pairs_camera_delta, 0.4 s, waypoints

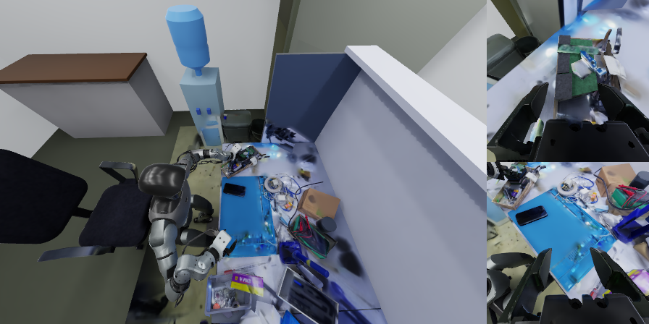R -60 331 619, 47 -14 87, 78 53 -33, 58. L -15 -51 1026, 64 -8 76, 59 68 -43, 76. Camera 892, 0 -53 -85

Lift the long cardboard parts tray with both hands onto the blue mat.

R: position x=+2 y=-10 z=+0 rotation rx=-1.0 ry=-1.8 rz=-0.4 grip=-1 | L: position x=+2 y=+3 z=+1 rotation rx=+0.2 ry=+0.2 rz=+0.3 grip=-10
